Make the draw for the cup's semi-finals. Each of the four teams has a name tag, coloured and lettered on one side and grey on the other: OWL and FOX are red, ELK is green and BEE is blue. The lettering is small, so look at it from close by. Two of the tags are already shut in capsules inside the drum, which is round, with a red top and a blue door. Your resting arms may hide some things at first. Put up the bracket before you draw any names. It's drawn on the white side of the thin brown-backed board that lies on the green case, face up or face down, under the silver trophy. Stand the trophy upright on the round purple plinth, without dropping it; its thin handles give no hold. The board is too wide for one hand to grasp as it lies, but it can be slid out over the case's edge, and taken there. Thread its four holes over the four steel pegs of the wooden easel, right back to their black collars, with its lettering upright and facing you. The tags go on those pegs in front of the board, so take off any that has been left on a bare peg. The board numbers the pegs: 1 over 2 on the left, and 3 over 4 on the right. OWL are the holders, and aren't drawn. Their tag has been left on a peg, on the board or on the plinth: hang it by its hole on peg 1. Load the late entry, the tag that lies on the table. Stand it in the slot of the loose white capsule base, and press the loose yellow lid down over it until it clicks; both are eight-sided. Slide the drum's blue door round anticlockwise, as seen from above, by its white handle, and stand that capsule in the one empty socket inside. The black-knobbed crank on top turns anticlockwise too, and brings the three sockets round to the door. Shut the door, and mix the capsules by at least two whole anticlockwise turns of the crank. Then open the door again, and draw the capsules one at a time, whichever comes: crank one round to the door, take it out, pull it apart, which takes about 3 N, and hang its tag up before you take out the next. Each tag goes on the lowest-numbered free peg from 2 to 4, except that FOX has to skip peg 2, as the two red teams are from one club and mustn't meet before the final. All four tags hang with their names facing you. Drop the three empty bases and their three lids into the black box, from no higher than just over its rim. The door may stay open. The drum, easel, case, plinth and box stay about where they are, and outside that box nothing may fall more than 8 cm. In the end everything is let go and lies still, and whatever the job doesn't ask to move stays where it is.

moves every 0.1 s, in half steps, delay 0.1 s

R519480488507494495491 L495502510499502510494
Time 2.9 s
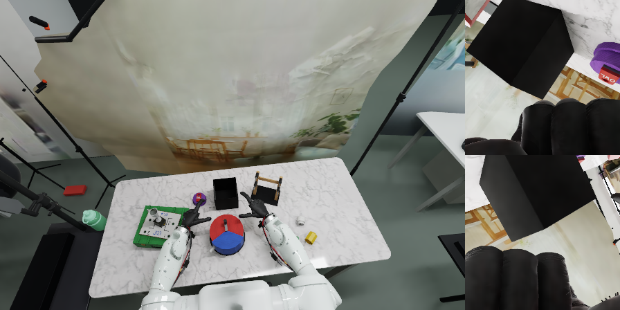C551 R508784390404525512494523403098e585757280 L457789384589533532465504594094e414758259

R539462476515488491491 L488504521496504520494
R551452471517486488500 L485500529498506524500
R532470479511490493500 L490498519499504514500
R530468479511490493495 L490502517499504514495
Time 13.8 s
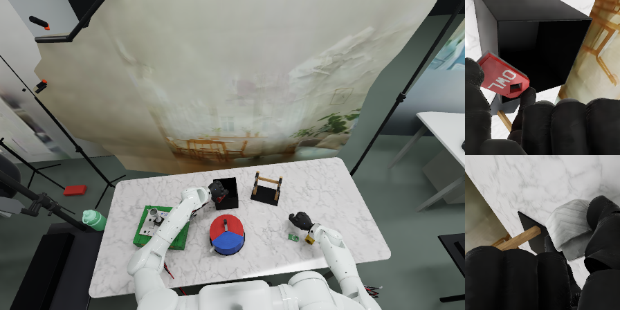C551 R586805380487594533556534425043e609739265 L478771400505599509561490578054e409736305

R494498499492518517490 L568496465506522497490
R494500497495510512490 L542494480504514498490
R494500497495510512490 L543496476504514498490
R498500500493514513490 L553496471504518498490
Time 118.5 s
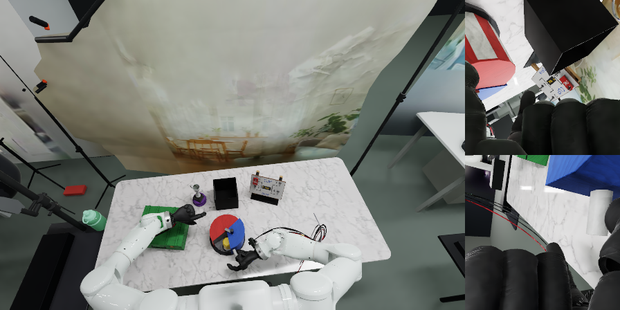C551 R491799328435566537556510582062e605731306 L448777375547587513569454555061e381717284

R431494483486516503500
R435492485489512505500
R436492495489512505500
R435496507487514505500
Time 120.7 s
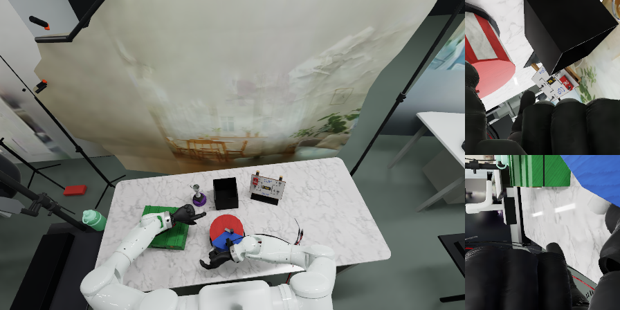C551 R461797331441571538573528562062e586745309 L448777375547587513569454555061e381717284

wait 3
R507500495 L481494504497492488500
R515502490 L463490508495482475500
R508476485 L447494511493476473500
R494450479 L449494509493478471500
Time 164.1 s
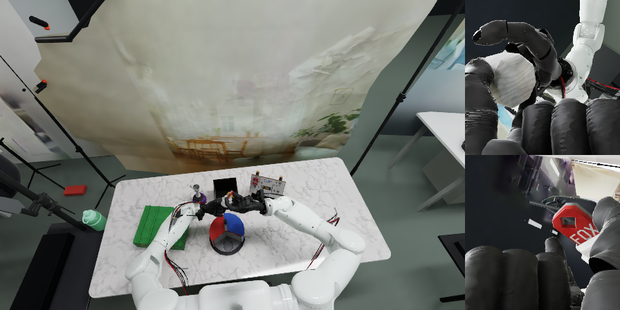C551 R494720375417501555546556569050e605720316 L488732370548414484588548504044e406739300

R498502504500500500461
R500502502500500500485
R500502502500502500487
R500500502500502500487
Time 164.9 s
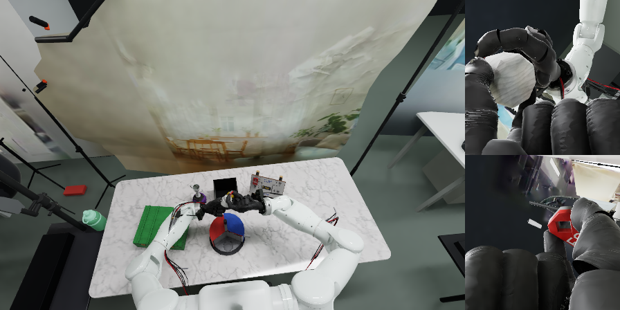C551 R493720375416501555546556569026e604720316 L488732370548414484588548504044e406739300

hold
R509486507 L489522489
R516470516 L476544479
R538490526500512496490 L478548496505500509490
R552526525499520490490 L486534519514498516490
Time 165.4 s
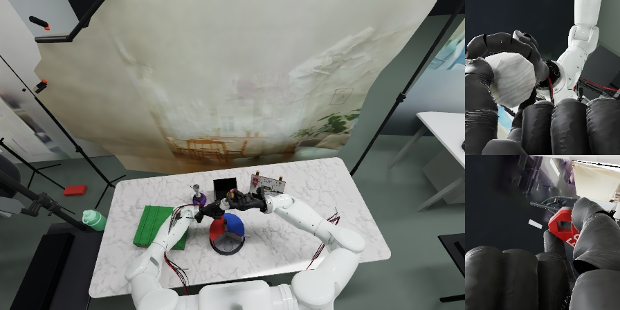C551 R495718377417501556547556568027e605719316 L486737367548414482588548504044e406740299

R552548519497522488490 L491516531520496518490
R550550517497522488490 L491516531520498518490
R550548517497520486490 L491518531518498518490
R551546515495520485490 L491518531518498518490
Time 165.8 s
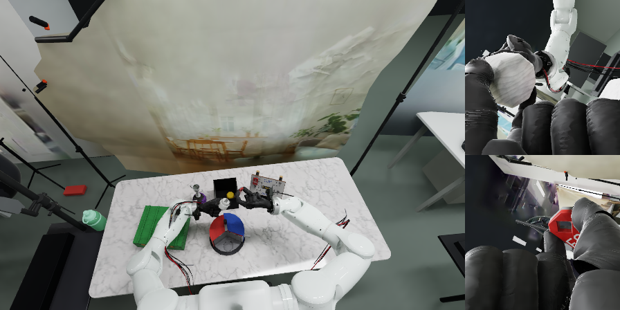C551 R506725383428508569562552559026e611716310 L484742372558424472581557512044e408737304

R549546515495522487490 L491518531520498520490
R549550515495522485490e522496466 L491518533522496520490
R543544512495518487490 L491514529518498518490
R547540513493520487490 L491518529518498518490
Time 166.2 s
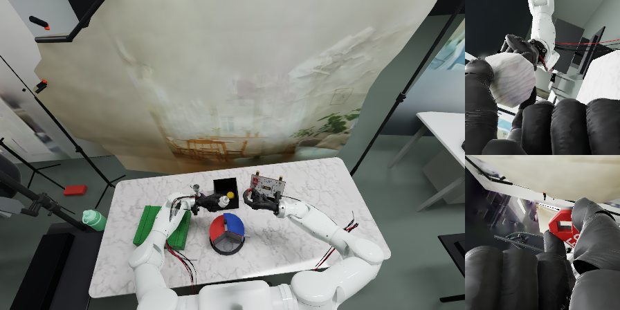C551 R517735388443518580577546545026e615714304 L483746378569439461571566522044e410732310

R549544513493524485490 L491520533522498520490
R539538510495520487490 L491516529518498518490
R537540508493518485490 L491514531518498518490
R545546513492522483490 L491522533524498523490
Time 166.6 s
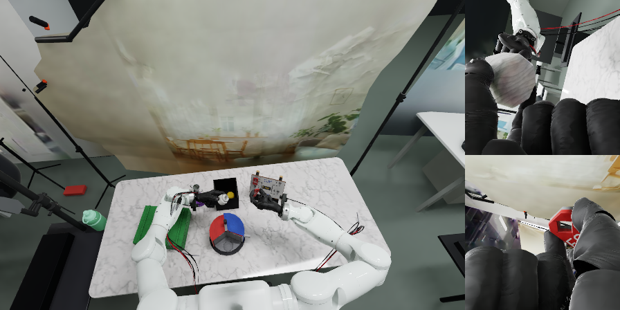C551 R526743392458525587587539530026e618712299 L482750383576454454562572532044e413728315

R537536508493518487490 L493514529518498516490
R533536507493518487490 L493514529518496516490
R543542514492524483490 L491524533522498522490
R533534509493518487490 L491514527518498518490
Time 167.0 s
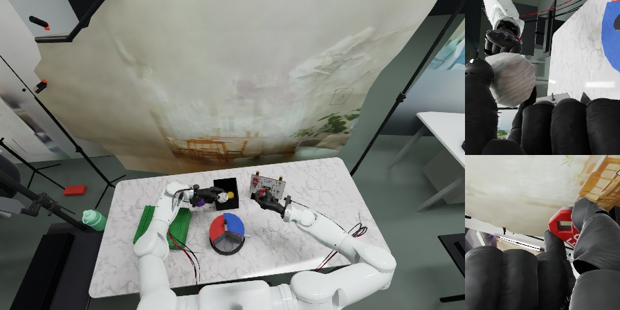C551 R534749395474532591594531516026e620710297 L481754388581470450553573542044e415724318

R533532509493516487490 L493512529518498518490
R543540516492522483490 L491522533524498523490
R533530511493518487490 L491514527518498516490
R531528511493518489490 L491512527518498516490
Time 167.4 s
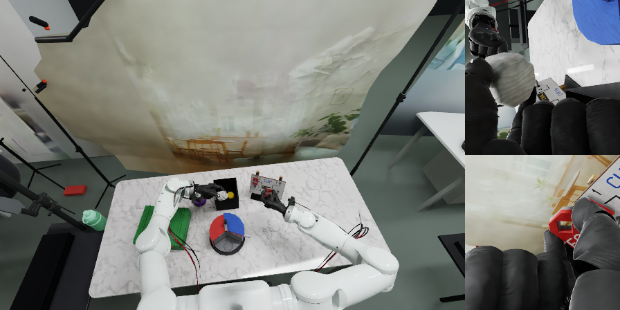C551 R543757399493538592598521499026e620709296 L479758394584491447542573554044e418720321

R542536518491524485490 L489524533524496523490
R531530511493516487490 L493514525516498516490
R527528511493516487490 L494514523516500516490
R540536520490524483490 L491522533524498523490
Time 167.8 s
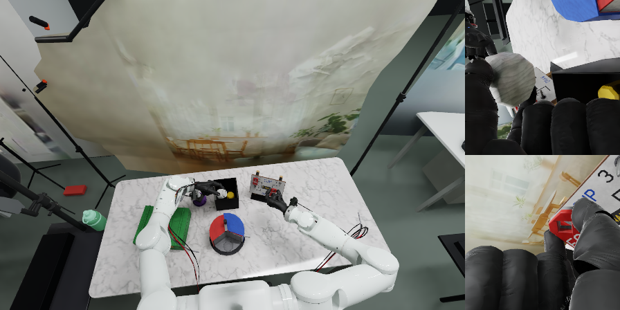C551 R551762403511543590598511483026e620709296 L478762399585509447532570564044e418718323

R525526513493516489490 L491512525518498516490
R518520520497510494490 L491512525518498516490
R527526533495512491490 L486524535526498523490
R518518524496508496490 L488524539529498527490
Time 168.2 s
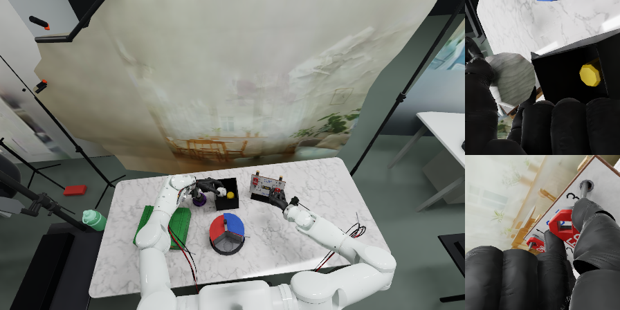C551 R557768408525545586596502471026e619710297 L476766405582529452522562575044e418716323

R503504508 L488524539529498527490
L489524533526498525490
L489522527520498520490
L492518521514500516490
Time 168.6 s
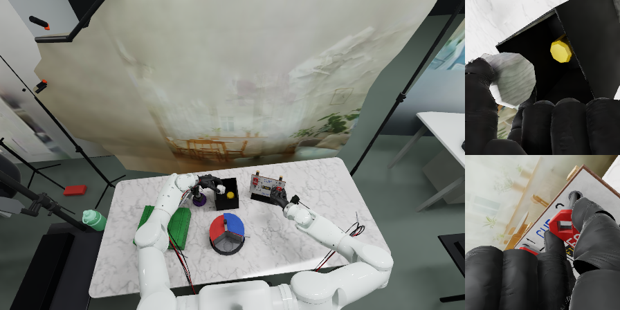C551 R558769409526545585595502470026e619711298 L475771411576551460511550586044e418714324

L495516514509500509490
L497516508506498505490
L495518506
L496518504502500502490
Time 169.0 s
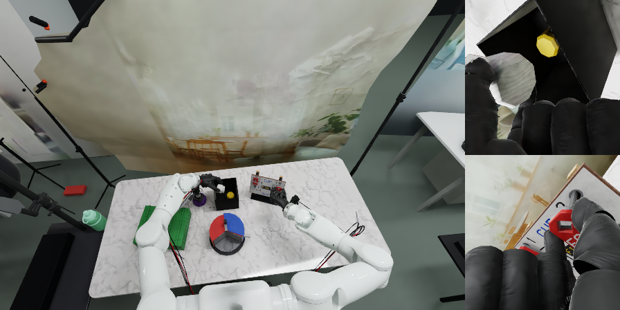C551 R558769409525545585596502470026e619711298 L475774413573557462509547588044e419714324

L496518504
L496518504502498502490
L496516504
L496508502
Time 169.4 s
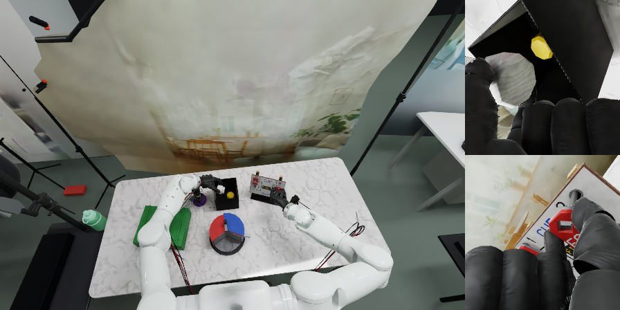C551 R558769409525545585596502471026e619711298 L474777414572558463508546588044e420715324

L498504502
L496502502
L496502502
L496502502
L498502502
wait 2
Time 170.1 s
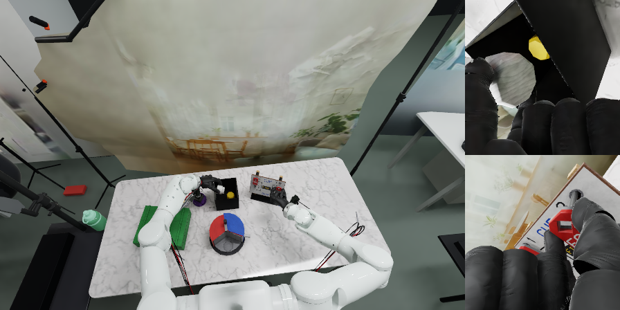C551 R558769409525545585596502471026e618712299 L474777414573558463508546589044e420715324

hold
R503506510506500497490 L500500500500500500525
R506512521513500493490 L500500500500500500525
R509514515509502495490 L500500500500500500516
R511516513
